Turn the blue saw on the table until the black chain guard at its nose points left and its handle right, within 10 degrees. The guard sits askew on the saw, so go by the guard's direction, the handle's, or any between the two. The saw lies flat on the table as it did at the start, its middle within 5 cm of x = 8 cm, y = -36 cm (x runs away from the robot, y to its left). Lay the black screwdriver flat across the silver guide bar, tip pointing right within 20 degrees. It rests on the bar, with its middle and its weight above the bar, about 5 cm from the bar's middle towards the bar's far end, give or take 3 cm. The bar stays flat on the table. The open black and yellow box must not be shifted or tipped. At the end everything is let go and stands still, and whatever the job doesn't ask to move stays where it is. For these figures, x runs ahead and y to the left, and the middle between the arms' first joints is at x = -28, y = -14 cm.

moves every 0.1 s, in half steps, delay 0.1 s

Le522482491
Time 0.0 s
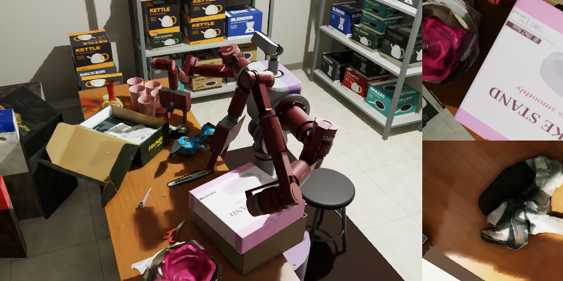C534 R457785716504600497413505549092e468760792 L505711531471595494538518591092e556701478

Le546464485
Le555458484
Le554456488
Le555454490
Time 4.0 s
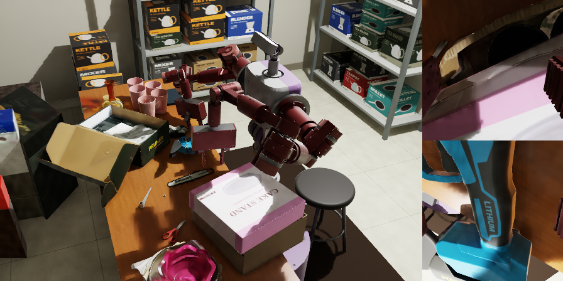C534 R483789699520598492425520563076e464768778 L502750579500600504600500505061e548664499

Re495492507 L498564576506564489500
Re495490507 L498564576508566490500
L496564573510564491500
L497564571512564492500e426572545
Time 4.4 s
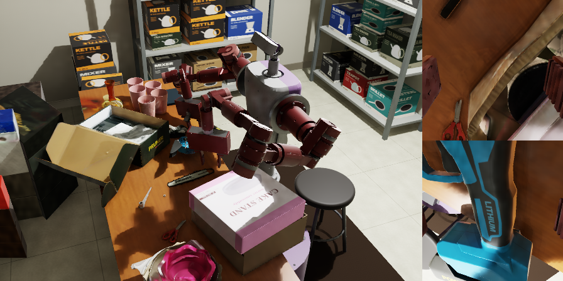C534 R483789699520598492425521563076e464767778 L501763595510599508590494457061e531674508

L497566571513564494500e430578545
L497568571513564494500
L499564561513556494500
L500562553513546494500
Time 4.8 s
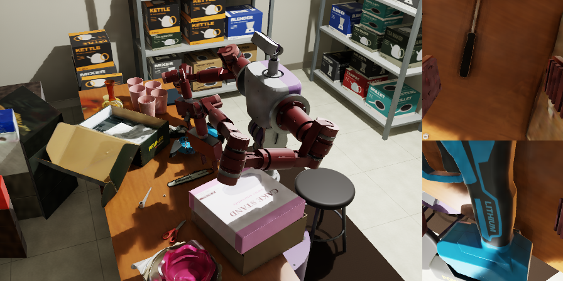C534 R483789699520598492425521563076e464767778 L501777609518598511560498420061e519688516

L500548534508528496500
L502536518503514499500
L500518506500506500500
L499506502
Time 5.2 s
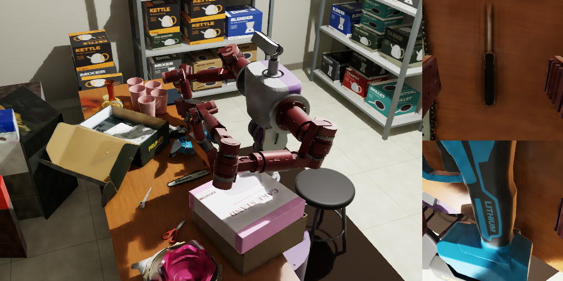C534 R483789699520598492425521563076e464767778 L501784614521597512548500412061e515695521

hold
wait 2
R504506501506498502500 L496512499499500502493
R508512503511496504500 L492524497499500502493
R514528503521494508500 L485546494498500506492
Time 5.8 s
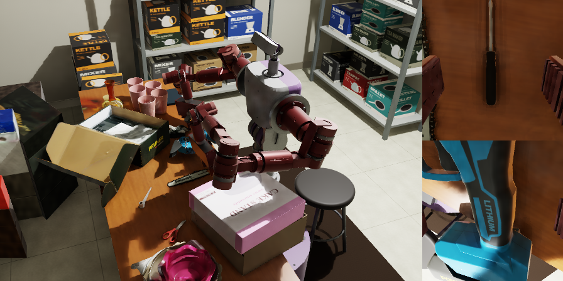C534 R484790700519598496424517563076e463768775 L499787614520597511548500412056e514696522

R519542507527492512500 L479566492495500509494
R517548506518494509490 L477572492495500509492
R511548504509496503490 L477572494495500509493
R507538505504498501488 L487554495496500505491
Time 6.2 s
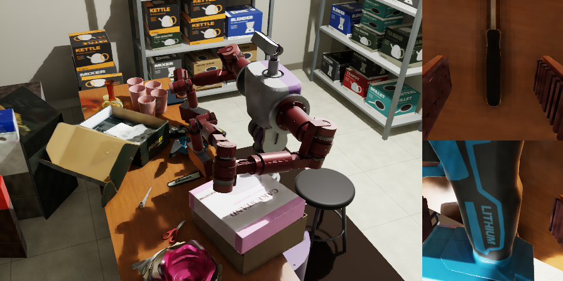C534 R486800701513599511421503562067e461770769 L494801612513599507548500412047e513700523

R505528504500500500491 L496536499499500504493
R504514501e507502511 L498516499
Re496494505 L501504498
hold
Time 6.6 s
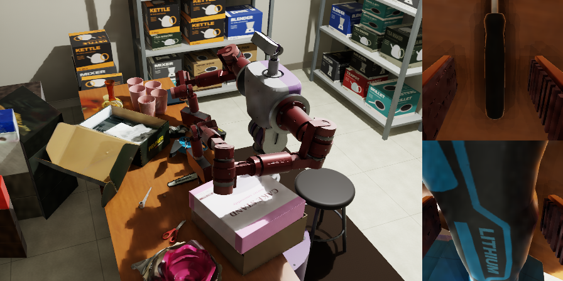C534 R487803701513599511421503562059e464773770 L494806612512599507548500412041e512703525

hold
hold
R500500500500500500461 L502506501500500500495
R500500500500500500461 L502512501500498500495
R500500500500500500479 L502516501
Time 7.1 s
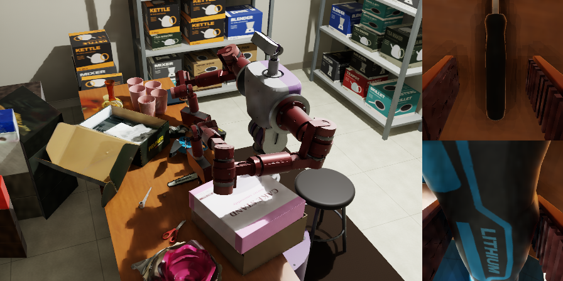C534 R487803701513599511421504561041e464772770 L494807612512599507548501412038e512703525

R500500500500500500479 L504520500
R500500500500500500479 L504518500501498498490
L502512501501498498490
R500492500 L502506501500500500474
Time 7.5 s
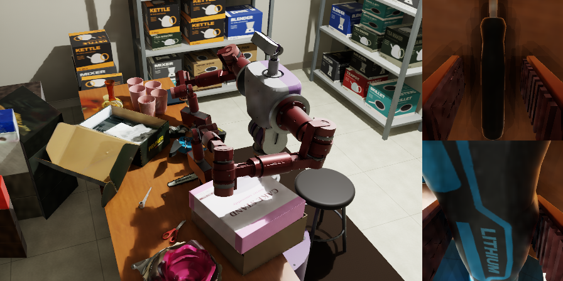C534 R487803701513599511421504561041e464772770 L495810612512599507549500413030e511705525

R500482500 L500502500500500500477
R496464499500498500480 L498500499500500500494
R494452500502496501483 L500500500500500500495
R474464497506484500484e458462474 L497488501500496500495
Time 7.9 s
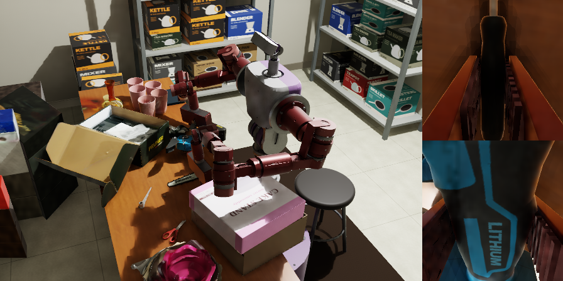C534 R487797702513598512421503561036e461771767 L494810612512599507549500413012e511705525

R455482494509474499484e456454480 L495476502497492501495
R461492496509480499490 L479470509497474501490
R475498497506486500490 L467468515499458502490e499486508
R488500498502492501490 L457476518499446504490
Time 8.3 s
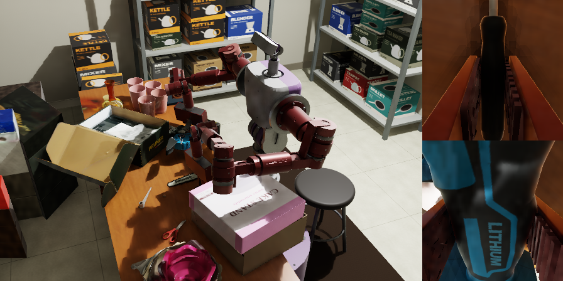C534 R480795701511597520412500548036e456765763 L491805613510599508565500424012e511702526

L452484521497438503490
L451490524499436502490
L451492524501436503490
L449494522502436501490
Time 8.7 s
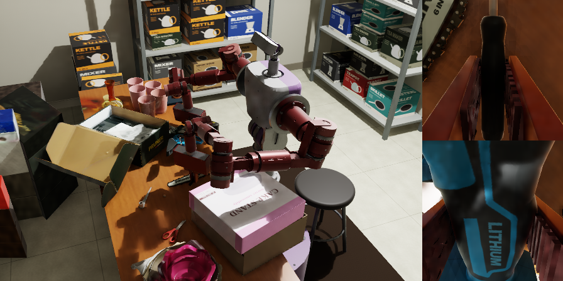C534 R479795701511597520412500548036e455765762 L480802618504599511593501463012e510699530

L449494522502438501490
L454498521502442501490
L458502521503446499490
L469512514503462499490
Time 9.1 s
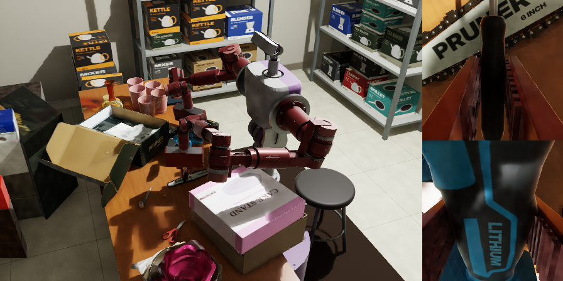C534 R479795701511598519412500548036e455765762 L470802623499599513600500508012e509698535

L480522508502476501490
L490524505500488500490
L497522503
L499512502
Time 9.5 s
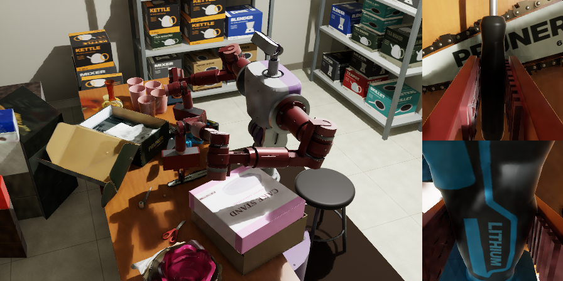C534 R479795701511598519412500548036e455765762 L468806624497599513598500519012e508699537

hold
hold
hold
L501506498
L503510499
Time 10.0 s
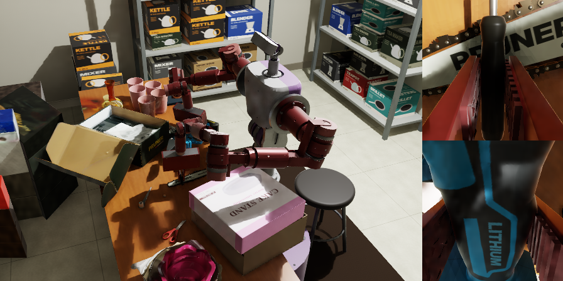C534 R479795701511598519412500547036e455765762 L468807624497599513598500519012e507699538

L503510499
L502510501
L500506500
hold
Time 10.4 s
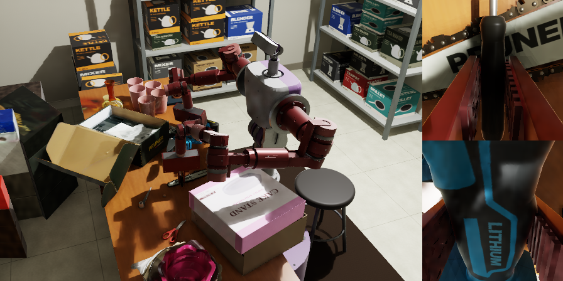C534 R479795701511598519412500547036e455765762 L468809624497599513598500519012e507700538

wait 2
L500500500502498501522
L500500500502498501522
L500500500500500500511
hold
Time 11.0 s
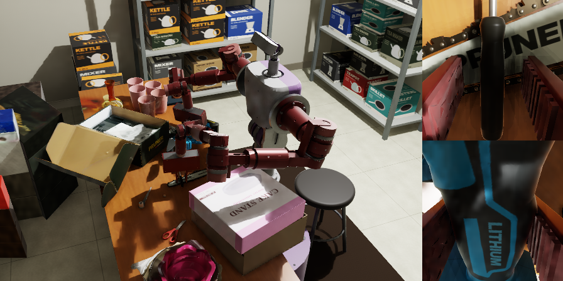C534 R479795701511598519412500547036e455765762 L468809624497599514598500519033e507700537

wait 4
L501488498
L501476496
L502452488
L502432482
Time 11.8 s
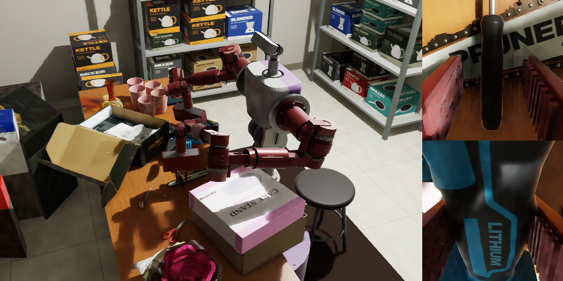C534 R479795701511598519412500547036e455765762 L468804623497599514598500520033e509697535

R501496492500496500490 L501414462
R504494482500492500490 L501404445
R508496460500484500490 L500406430
R513498443500476500490 L500410423
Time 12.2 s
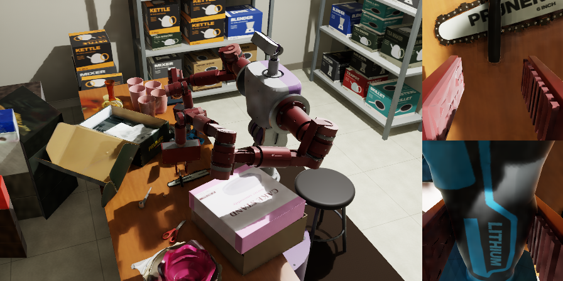C534 R480794697509597521409500542036e453764756 L469785612497599514598500519033e514689525

R500498430500464500490 L500420430
R488500423500456500490 L502430437
R453500449499456502490 L501452456
R424500476499456502490 L501468473
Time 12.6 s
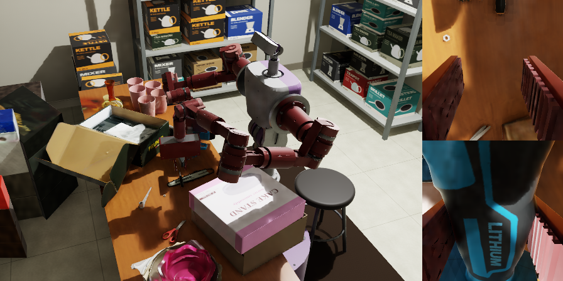C534 R477794683503598522401501511036e449761744 L469771599497599514598500520033e521683515

R424512493502468501490e500500513 L500484487
R437526498502478501490e509512516 L500494496
R466532500500490500490
R491532501
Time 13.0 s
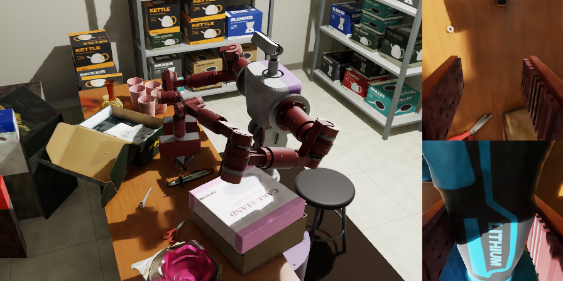C534 R463798682499597522400500493036e449761745 L469769598497599514598500520033e523682513

R499524502e519530501
R499514502e518530496
R502508501
hold
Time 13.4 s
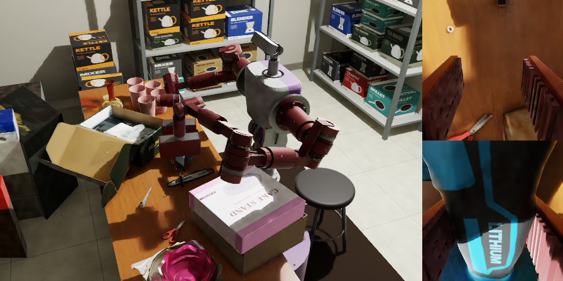C534 R463801682499597523400500493036e451764746 L469769598497599514598500520033e523682513

hold
hold
R499500497500500500530
R500500500500500500530
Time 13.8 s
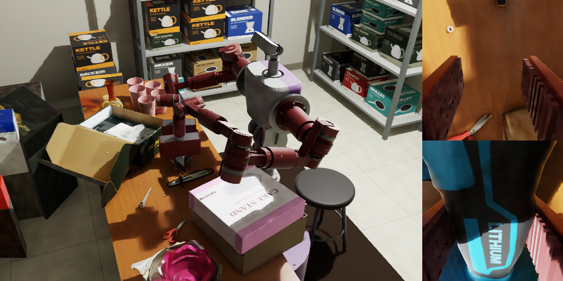C534 R463801682499597522400500493051e451764746 L470769598497599514598500520033e523682513

R500500500500500500515
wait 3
R501494498
R501488498
R500470494
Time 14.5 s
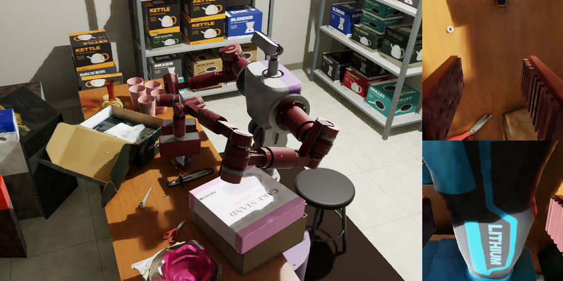C534 R463801682499597522400501493066e451764745 L470769598497599514598500520033e523682513

R501454492496500500500
R500442494487500500500
R501438498483500500500
R500452500485500499500
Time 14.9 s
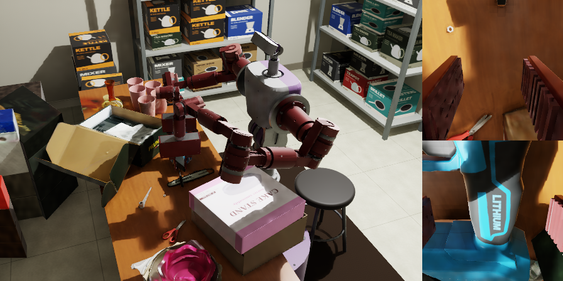C534 R464789681499599515400500493066e449762744 L470769598497599514598500520033e523682513

R500468500489500500500
R499486502
hold
hold
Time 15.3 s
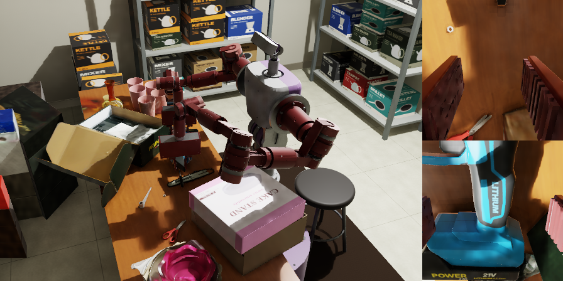C534 R464785681499600510400500493066e449760746 L470769598497599514598500520033e523682513

hold
hold
hold
hold
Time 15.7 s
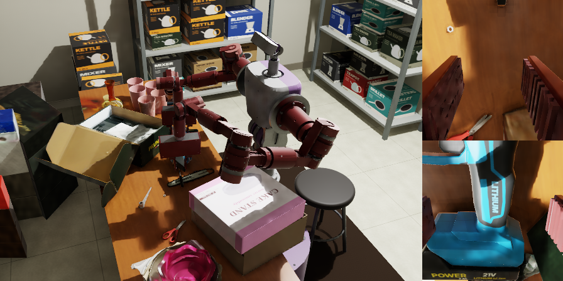C534 R464785681499600510400500493066e449760746 L470769598497599514598500520033e523682513

hold
hold
hold
hold
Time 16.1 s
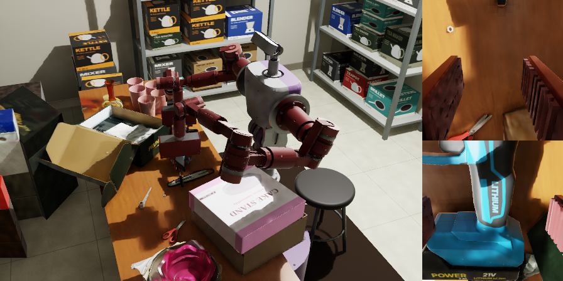C534 R464785681499600510400500493066e449760746 L470769598497599514598500520033e523682513

hold
hold
hold
hold
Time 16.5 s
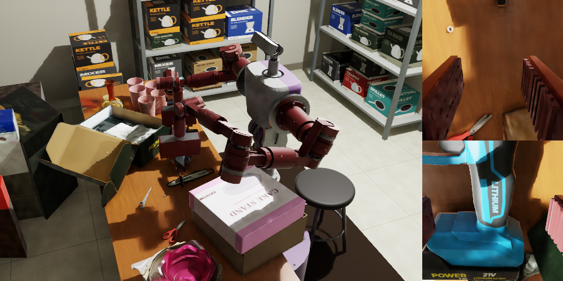C534 R464785681499600510400500493066e449760746 L470769598497599514598500520033e523682513

done
